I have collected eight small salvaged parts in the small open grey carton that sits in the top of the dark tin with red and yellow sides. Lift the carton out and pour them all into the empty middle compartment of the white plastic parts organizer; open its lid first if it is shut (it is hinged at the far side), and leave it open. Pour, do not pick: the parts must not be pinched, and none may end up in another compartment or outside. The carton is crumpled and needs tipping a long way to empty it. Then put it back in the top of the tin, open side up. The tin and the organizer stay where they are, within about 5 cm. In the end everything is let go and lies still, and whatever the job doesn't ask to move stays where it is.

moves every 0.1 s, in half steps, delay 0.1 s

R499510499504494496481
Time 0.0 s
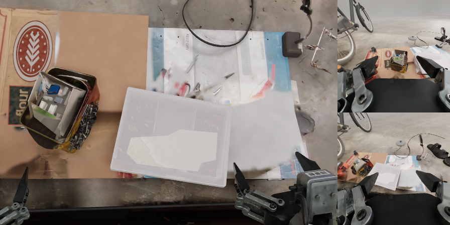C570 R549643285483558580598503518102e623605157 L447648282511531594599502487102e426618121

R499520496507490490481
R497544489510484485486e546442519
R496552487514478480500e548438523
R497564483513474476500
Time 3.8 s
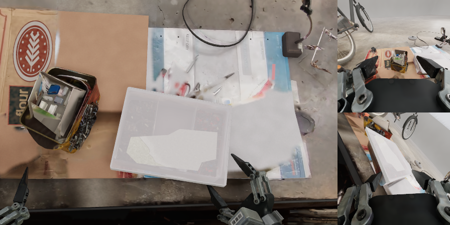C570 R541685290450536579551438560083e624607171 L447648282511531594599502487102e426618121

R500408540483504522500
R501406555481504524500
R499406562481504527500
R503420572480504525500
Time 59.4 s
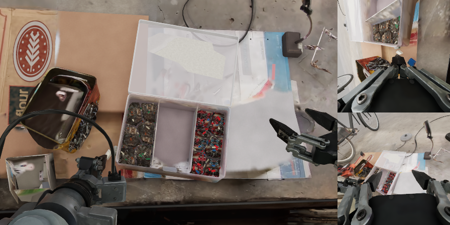C570 R566656307458559569591526533083e638583178 L482703297521576562499563423000e417635175

L480496514508492500500e517506478
L484498510507494499500e519508479
L489498508507494499500
L487500510506494500500
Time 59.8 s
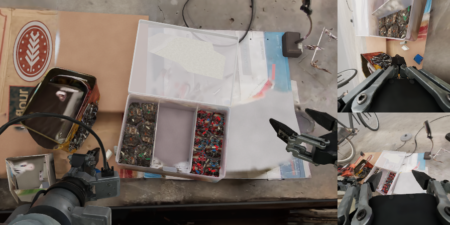C570 R566656307458559569591526533083e638583178 L478702300518572567502568427000e419636172

L491500508504496499500
L487498510506496500500
L491500506
L496502501
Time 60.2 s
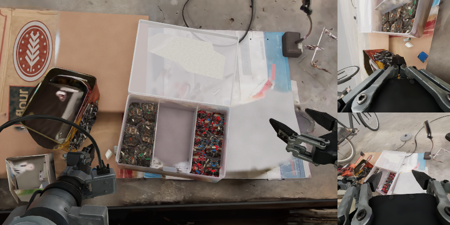C570 R566656307458559569591526533083e638583178 L476701301517570570505570429000e420636171

Le511504494
Le511504494
hold
hold
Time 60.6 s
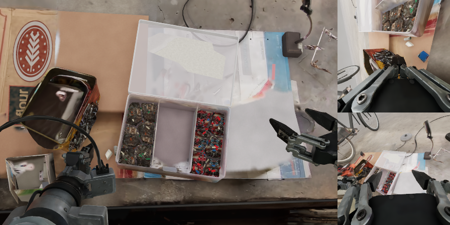C570 R566656307458559569591526533083e638583178 L476701301516570570505570429000e421637170

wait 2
L506504503497500503500
L510506504493502504500
L513504507494502503500
L510502510496502504500
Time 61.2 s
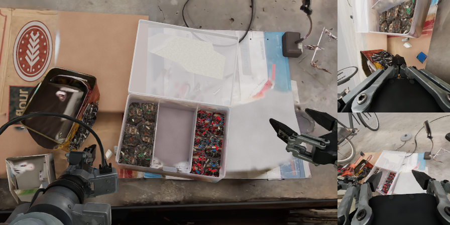C570 R566656307458559569591526533083e638583178 L477702302516572567503568427000e422637173

L513506504494502506500
L513504507496502504500
L513504507496504504500
L511506506494504506500
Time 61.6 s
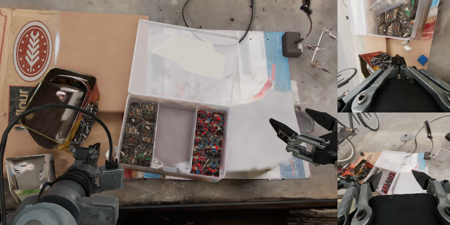C570 R566656307458559569591526533083e638583178 L479704302514576564499565424000e423638177

L511504506494502503500
L513504507494502503500
L511506506496502504500
L513504507496502504500
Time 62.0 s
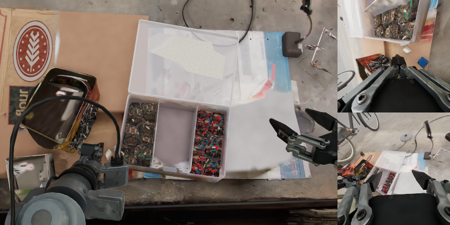C570 R566656307458559569591526533083e638583178 L481705303513578561496562421000e424638181

L511506506494502503500
L511504509496504504500
L508504506496504504500
L511508503494502503500
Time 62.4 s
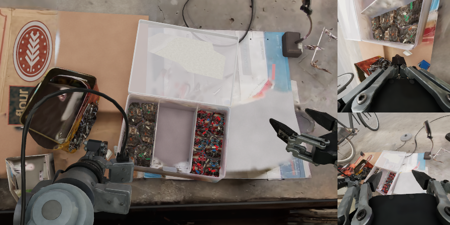C570 R566656307458559569591526533083e638583178 L483707304512581557493558419000e425638185

L510510504
L508508503497500503500
L504508501
L506506503
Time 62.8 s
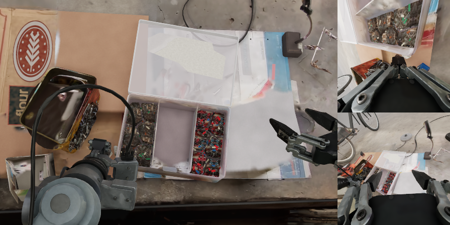C570 R566656307458559569591526533083e638583178 L484709304511583555492556417000e427638187

L501506501
L501504501
L501504501
L501504501
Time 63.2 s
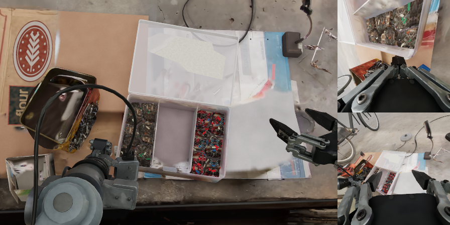C570 R566656307458559569591526533083e638583178 L484710304511583555492556417000e427638187

L503504500
L503504500
L503504500
L503504500
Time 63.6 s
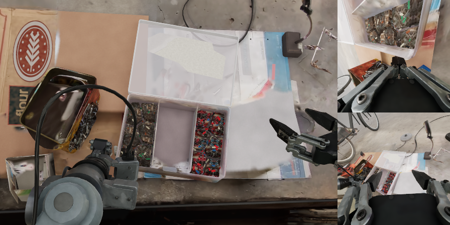C570 R566656307458559569591526533083e638583178 L484711304511583555491556418000e427638187

L504504499
L503504500
L503504500
L503506497
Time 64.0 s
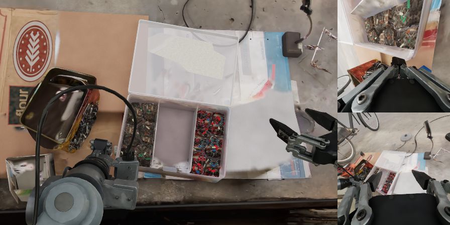C570 R566656307458559569591526533083e638583178 L484711304511583555491556418000e428638187

L500500500
hold
hold
hold
